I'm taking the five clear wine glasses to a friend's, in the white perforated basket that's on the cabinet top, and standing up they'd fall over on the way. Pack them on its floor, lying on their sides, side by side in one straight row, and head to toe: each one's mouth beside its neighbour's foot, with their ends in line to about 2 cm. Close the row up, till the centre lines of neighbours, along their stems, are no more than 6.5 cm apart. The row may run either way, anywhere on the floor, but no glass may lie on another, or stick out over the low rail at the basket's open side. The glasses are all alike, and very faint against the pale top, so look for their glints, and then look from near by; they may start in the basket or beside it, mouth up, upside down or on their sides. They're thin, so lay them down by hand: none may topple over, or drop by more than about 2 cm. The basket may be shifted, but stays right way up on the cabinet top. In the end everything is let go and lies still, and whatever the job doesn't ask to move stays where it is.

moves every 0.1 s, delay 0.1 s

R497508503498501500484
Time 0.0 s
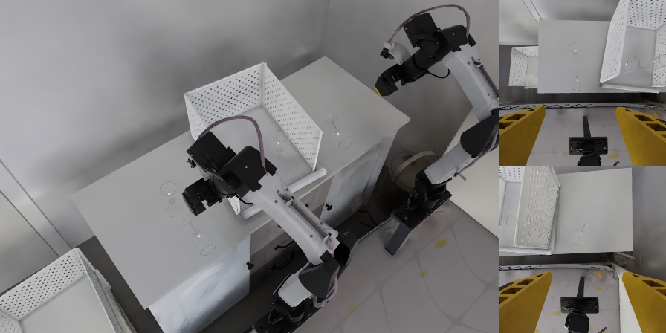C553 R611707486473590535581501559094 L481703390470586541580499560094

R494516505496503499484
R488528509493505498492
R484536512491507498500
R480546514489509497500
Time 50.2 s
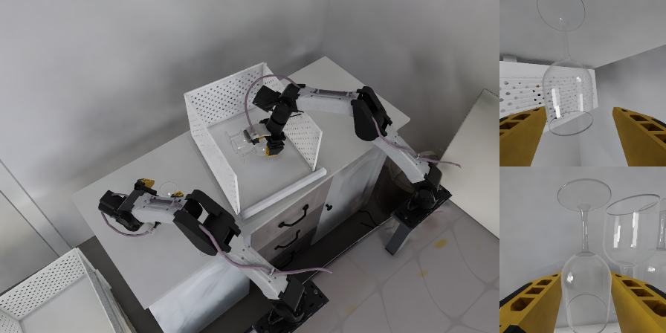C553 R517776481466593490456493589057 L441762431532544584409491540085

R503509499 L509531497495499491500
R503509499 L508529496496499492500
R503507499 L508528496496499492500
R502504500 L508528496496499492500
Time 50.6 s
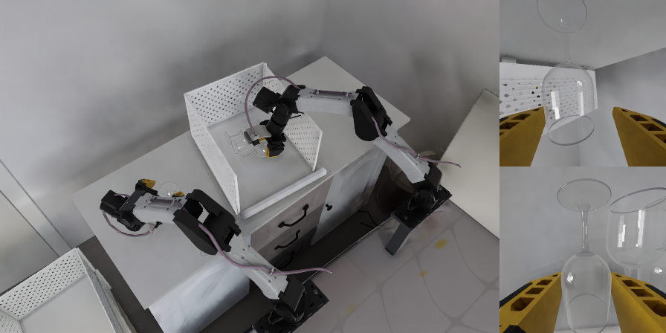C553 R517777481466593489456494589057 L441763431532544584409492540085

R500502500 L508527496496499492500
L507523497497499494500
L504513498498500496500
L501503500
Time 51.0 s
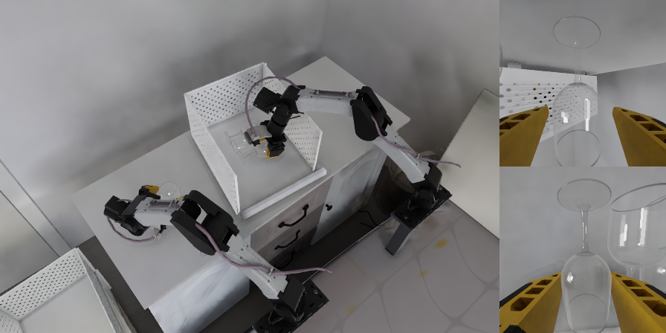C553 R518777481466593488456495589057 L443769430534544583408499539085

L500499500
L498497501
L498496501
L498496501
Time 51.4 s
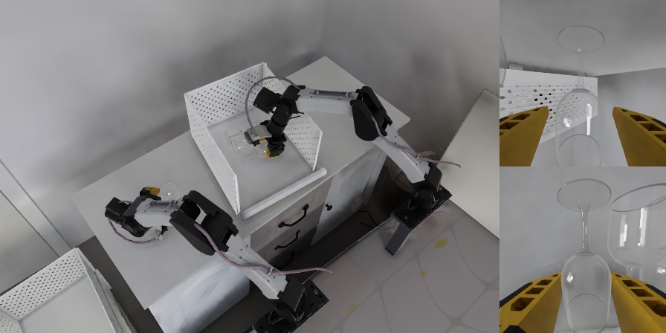C553 R518777481466593488456495589057 L444770430535545582408500539085

L498496501
L498497501
L499498501
hold
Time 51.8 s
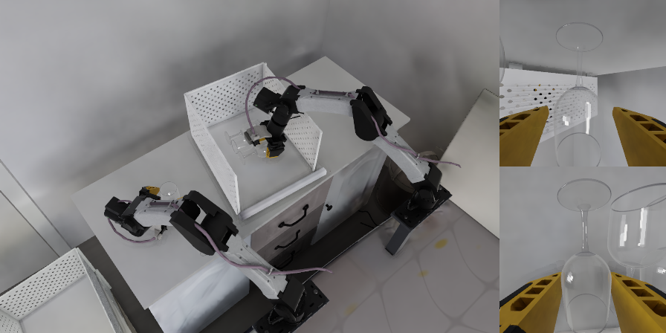C553 R518777481466593488456495589057 L443770430535544583408500539085

hold
hold
hold
R500500500500500500514 L500500500500500500495
R500500500500500500508 L500500500500500500495
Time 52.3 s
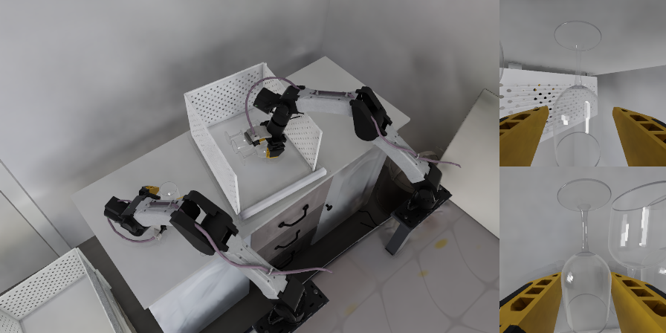C553 R518778481466593488456495589059 L443770430535544583408499539084

L500500500500500500491
L500500500500500500491
R499493501501501501500 L500500500500500500491
R499487501501501502500 L500500500500500500491
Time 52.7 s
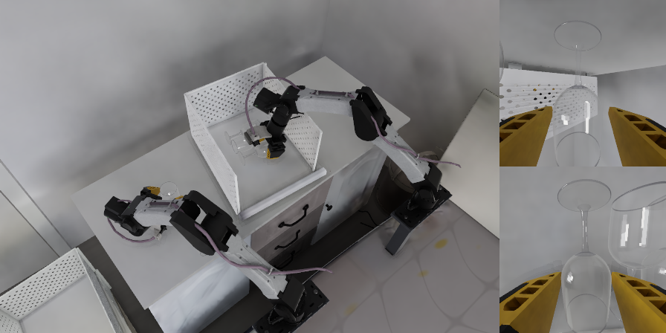C553 R518778481466593488456495589065 L443770430535544583408499539073

R498475502502500504500 L500500500500500500491
R497462502503500506500 L500500500500500500491
R496444502505501509500 L500500500500500500491
R496426503506501511500 L500500500500500500491
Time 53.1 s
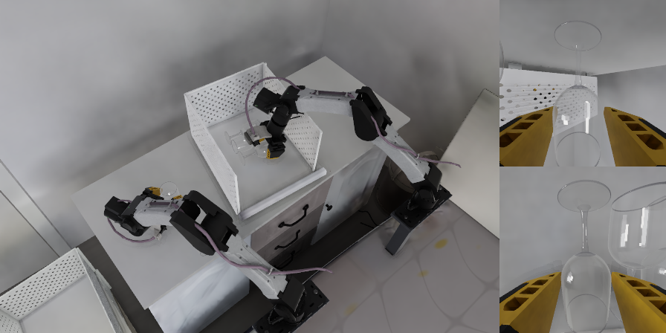C553 R517777481466593488456495589065 L443770430535544583408499539059

R503406503505502511500 L500500500500500500491
R509397503503503511500 L500500500500500500491
R519394506502507512500 L500500500500500500495
R530395508501510512500 L500500500500500500495
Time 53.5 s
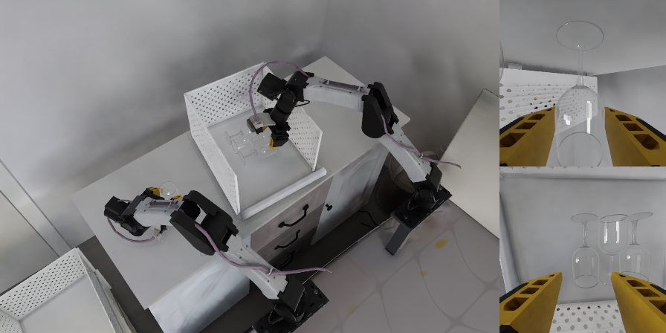C553 R520759480462592490457492590065 L443770430535544583408499539057

R546403509499515510500 L500500500500500500495
R554410509498518508500 L500500500500500500506
R567426507495522504500 L500491500
R573441505492526502500 L500482500
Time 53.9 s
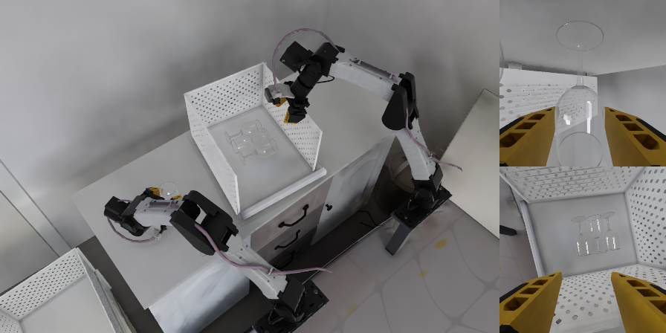C553 R533733484454589495471491595065 L443770430535545582408500539057

R578455504491530499500 L501469502501501503500
R580461504491533499500 L501456503503502507500
R582465503492536499500 L506444508506507516500
R583468502494538498500 L509431511509511525500
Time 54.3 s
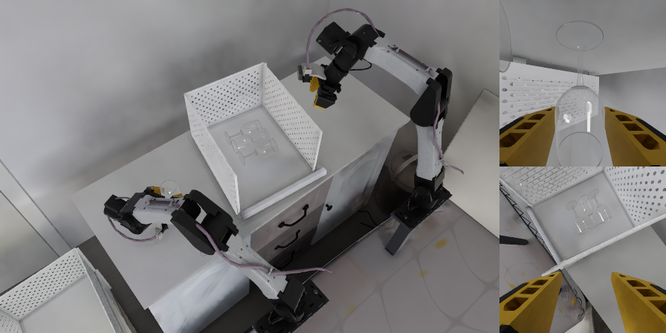C553 R558720487455589500502501600065 L445767430538545581409504540057

R584472500496541498500 L513423515512515535500
R585475499498542498500 L516423517514518540500
R580479497500541498500 L519431515515520541500
R574482497502540498500 L520439514515521542500
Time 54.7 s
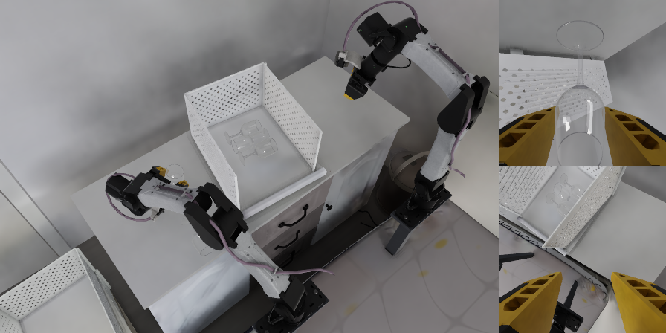C553 R584713488459590513542507590065 L450751435538548579419476553057

R563486495503535498500 L521445512515521542500
R557489495503532498500 L522445512516521543500
R547492494504526498500 L524445511516522544500
R541493494504522497500 L524445511517522544500
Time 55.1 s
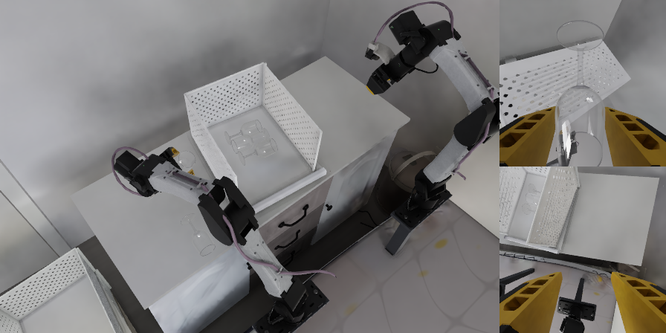C553 R603709488466590528571505571065 L457740440538552577446445564057

R527495494503515498500 L525448510517523544500
R518496495502509498500 L525451510516523543500
R512497495501505498500 L526454509516524543500
R510497495502504498500 L526455509517524543500
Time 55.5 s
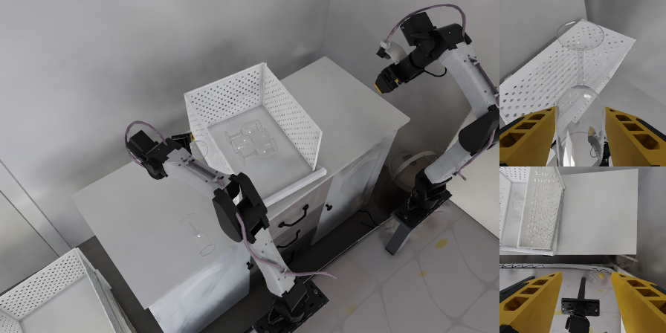C553 R609708488471590533579504561065 L466731445537555575486424563057

R509497495502503498500 L527458508517525542500
R509497495502503498500 L528459507517525542500
R507496495502502498500 L529462507517525542500
R505498496 L529464507517526542500
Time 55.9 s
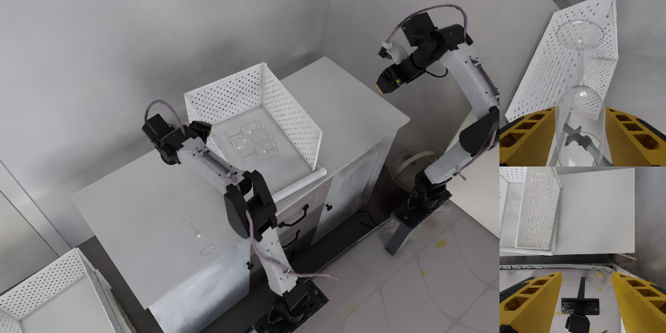C553 R610708487472590534580502559065 L475725450537558572529419551057

R503499498 L529469506517527541500
L528475506517528541500
L528480506516528540500
L529483505515529540500
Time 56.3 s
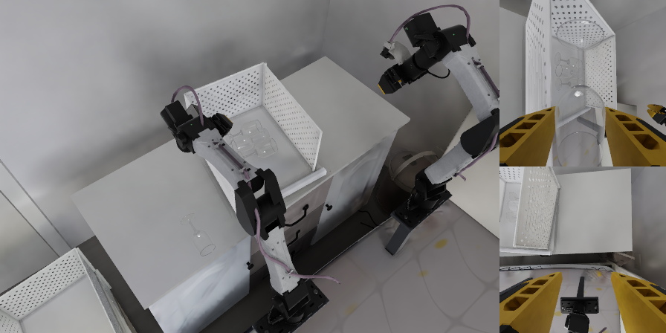C553 R611707486474590536581501558065 L485723454537562569567430526057

L529489504515530539500
L528494504514530538500
L526501502512531537500
L525507502511532536500
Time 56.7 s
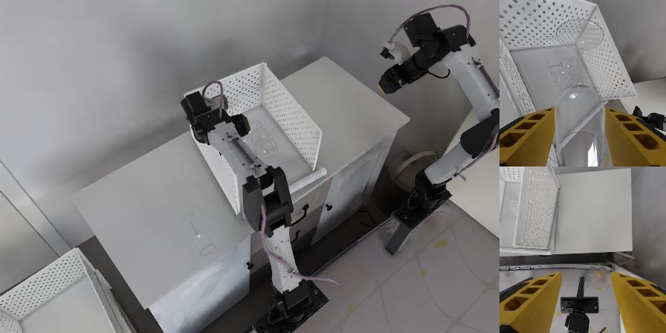C553 R611707486474590536581501558065 L496724458538567564589455494057

L523514501510533535500
L523522500508533534500
L521531500506534533500
L519537501504535532500
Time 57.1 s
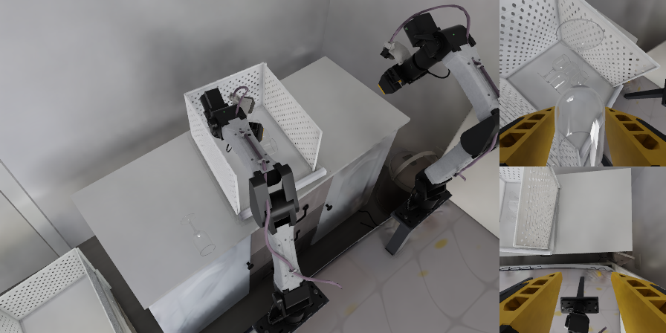C553 R611707486474590536581501558065 L505730460537574556591485460057

L515546501503535531500
L513556500501534529500
L510561498499531526500
L508559498498529523500
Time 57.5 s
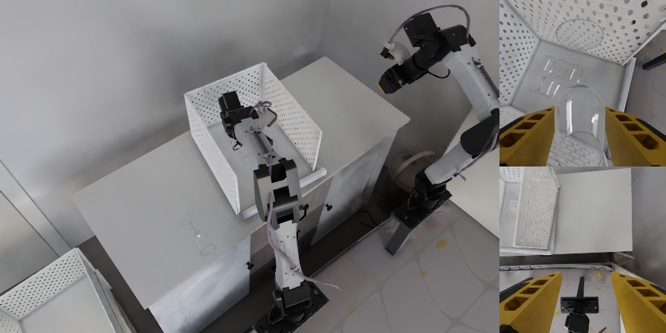C553 R611707486474590536581501558065 L513744461533582546571510430057

L503553499499523518500
L500548500499519514500
L497540499499512509500
L496533498499507506500
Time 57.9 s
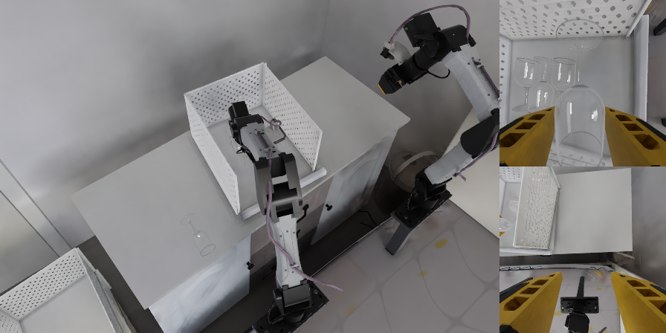C553 R611707486474590536581501558065 L515760462529588537550519416057

L497521497499504504500
L498512496499502502500
L499506496
L500505497
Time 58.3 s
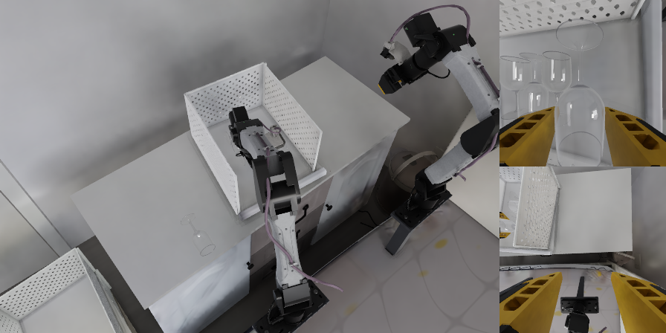C553 R611707486474590536581501558065 L515765462528589535545520413057

L500505497
L500505497
L500504497
L499501498
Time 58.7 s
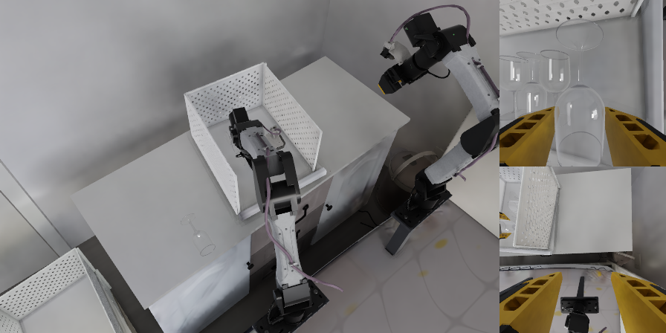C553 R612707486474590536581501558065 L515767462528590535545520413057

hold
L499498500
L499498500
L500497500
L500497500
L500497500
L499497500
L500497500
L500497500
L500497501
L499497501
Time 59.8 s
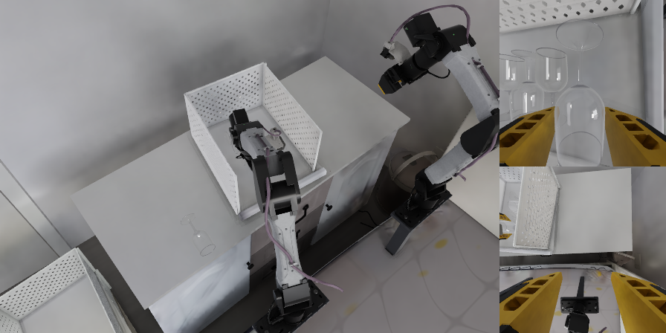C553 R612707486474590536581501558065 L515768461528590534545520413057

L500497501
L500497501
L500497501
L500497501
L500497501
L500497501
L499503502501501501500
L499510502
L499516502501502501500
L500521499
L500522498
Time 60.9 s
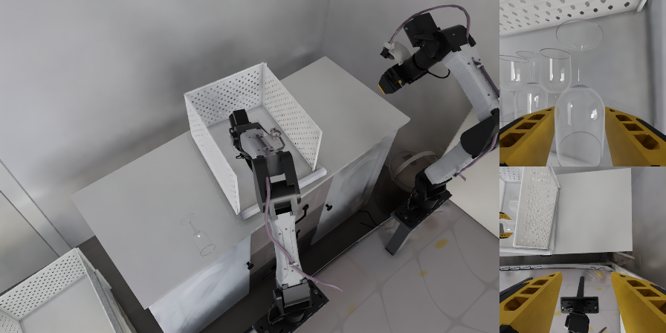C553 R612707486474590536581501558065 L514768463527589537544523413057

L499525498497501499500
L499527497496501499500
L499529497495501499500
L500531496494500498500
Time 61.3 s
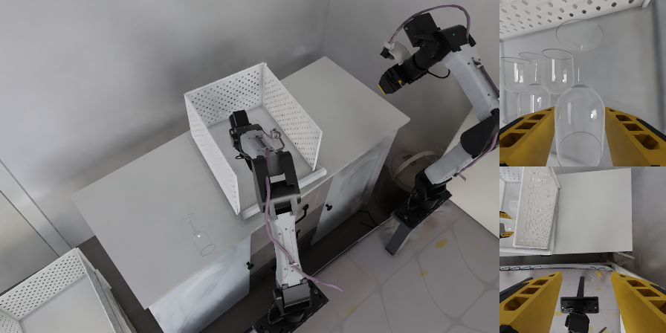C553 R612707486474590536581501558065 L514769464526588540543526413057

L500531495494500498500
L500527495495500498500
L500524495495500498500
L501523494494500498500
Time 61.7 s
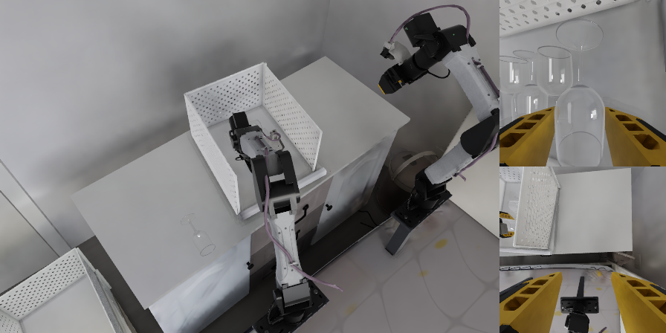C553 R612707486474590536581501558065 L514771465526588539542526413057

L501523494494500498500
L501523495495500498500
L501519495496500498500
L501510497
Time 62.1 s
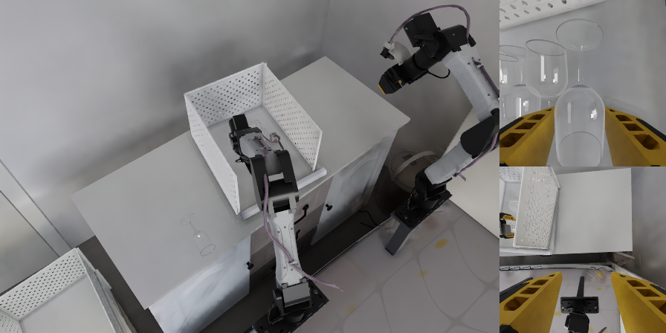C553 R612707486474590536581501558065 L514775464527589536543523412057

L501503499
hold
hold
L500500500500500500514
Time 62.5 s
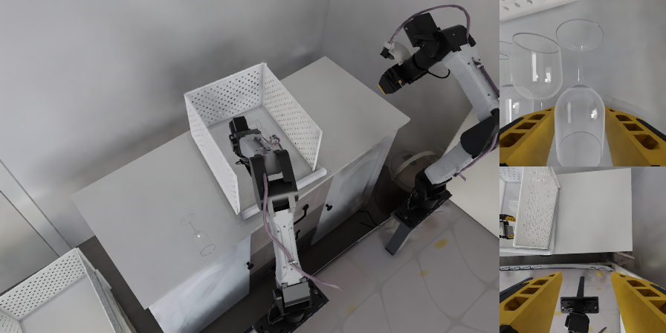C553 R612707486474590536581501558065 L514777463527590535543521412057

L500500500500500500509
hold
hold
L500494501501500500500
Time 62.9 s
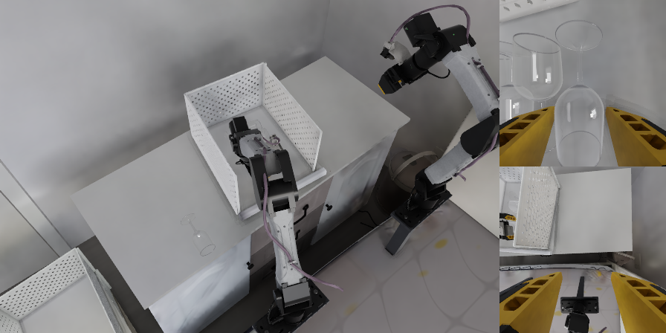C553 R612707486474590536581501558065 L514777463527590535543521412066

L500488501502500501500
L499476502504500501500
L499464503507500502500
L499447504509500503500
L498431504512500504500
L490419503511495502500
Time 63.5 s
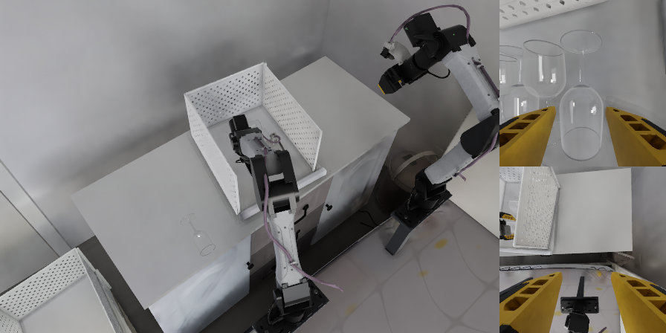C553 R612707486474590536581501558065 L514772463527589537543524413066

L483413501509491501500
L469409497509483499500
L459406492510476498500
L451408484510468496500
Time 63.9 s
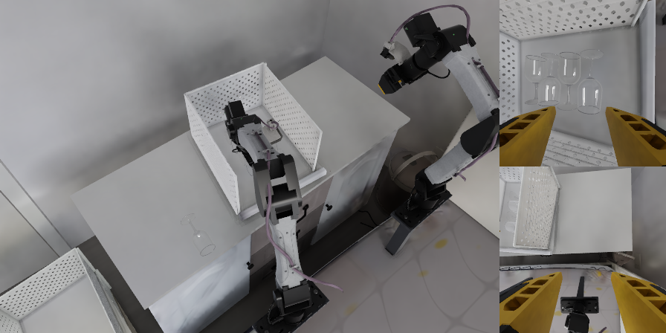C553 R612707486474590536581501558065 L510754461524588542550526417066

L449411478509464495500
L448422471506460493500
L447432467505458492500
L446448463502456492500
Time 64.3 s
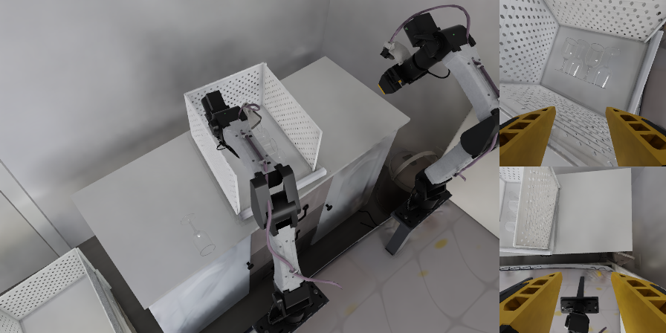C553 R612707486474590536581501558065 L494733454514584552577524440066

L446460459500455492500
L449475457496456493500
L451485455493456494500
L456500455490458494500
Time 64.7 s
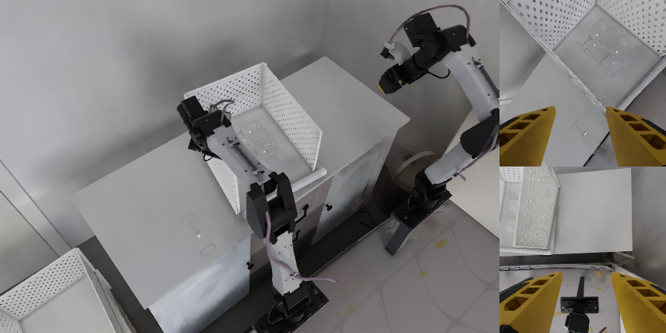C553 R612707486474590536581501558065 L477729442502587550597511477066

L459512454487460494500
L466530453482462493500
L473549451477464490500
L479560454476468490500
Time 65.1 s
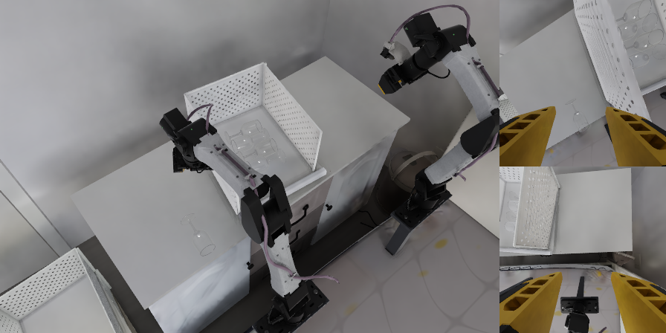C553 R612707486474590536581501558065 L466734429494593536599501513066

L482563456476471490500
L486552460478475493500
L489543464480478496500
L491534469483482498500
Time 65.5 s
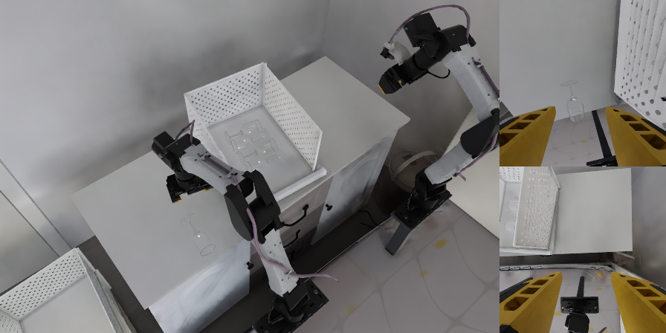C553 R612707486474590536581501558065 L462754418500599514592495539066

L492528472485485499500
L493517479489489501500
L494508484492493502500
L494502489495495502500
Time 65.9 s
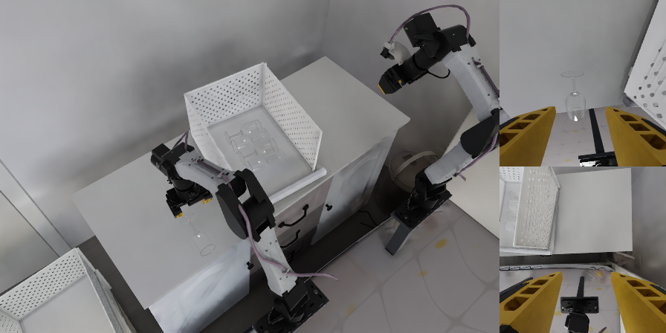C553 R612707486474590536581501558065 L461762412503600503587496550066

L494501491496496502500
L494501491496497502500
L495501491496497502500
L496501493496498502500
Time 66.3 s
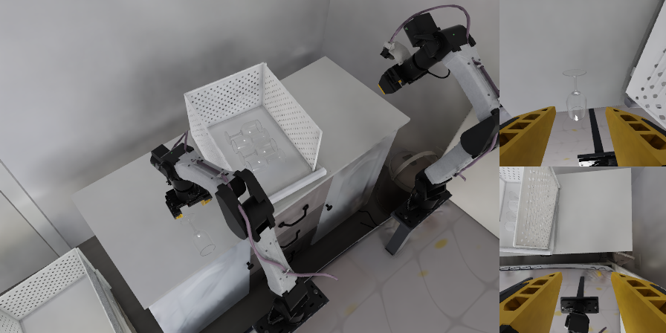C553 R612707486474590536581501558065 L461763411503600502586497552066

L498501495497498501500
L499500497
hold
hold
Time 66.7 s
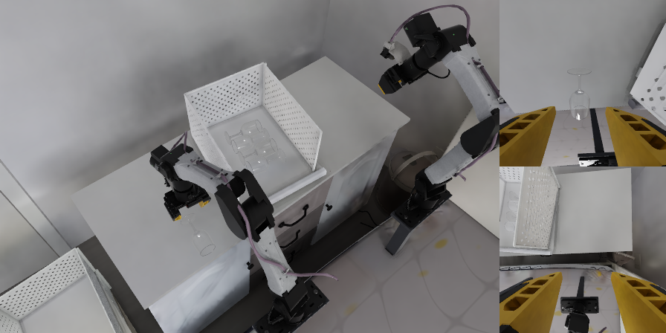C553 R612707486474590536581501558065 L460763410501600499585500553066

hold
hold
L499507500500501500495
L499516499500501500495
L500526497499500500491
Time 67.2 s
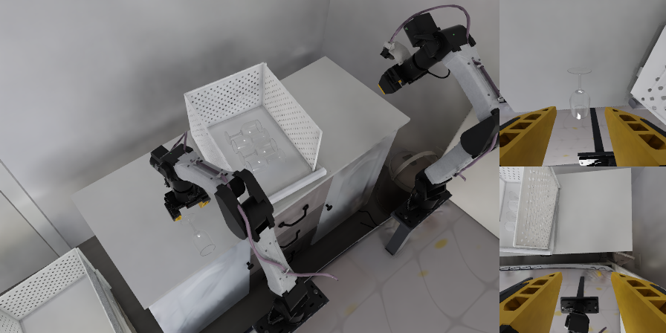C553 R612707486474590536581501558065 L460764410501600499585500553063

L500532497498501500491
L501533497498501499491
L501533498499501499491
L501530499500501500491
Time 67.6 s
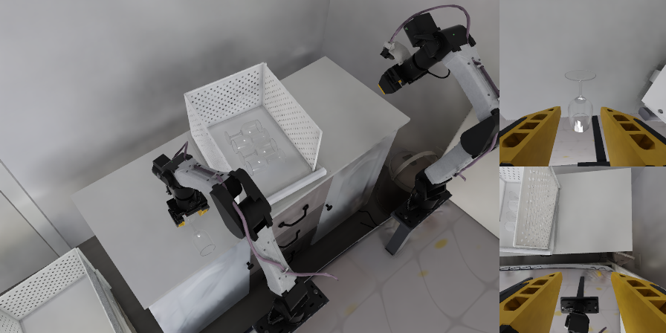C553 R612707486474590536581501558065 L460773409501600497584500554050

L501527499500501500491
L501523499500501500491
L501521500500501500491
L501517500500501500494
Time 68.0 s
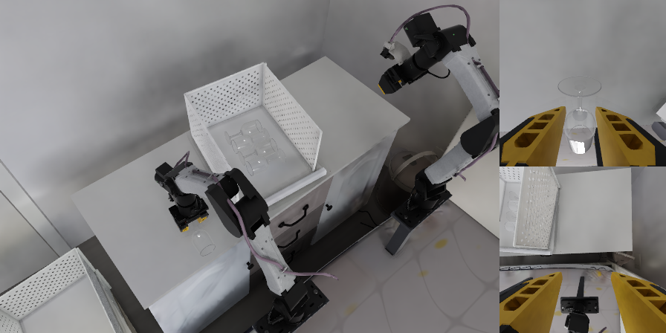C553 R612707486474590536581501558065 L460782409501600497584500554037

L500514500
L500509500
L500505500
L500503500
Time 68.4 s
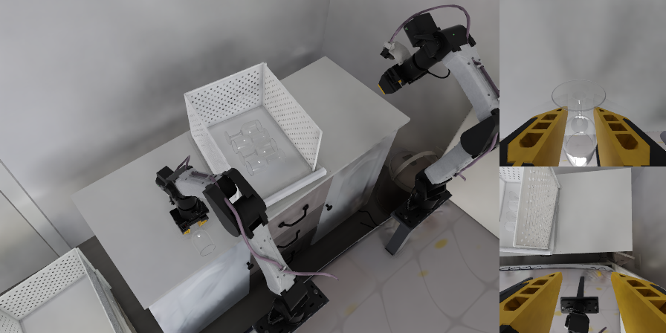C553 R612707486474590536581501558065 L460785408502600497584500554033

L500503501
L499503501
L500503501
L500502500
hold
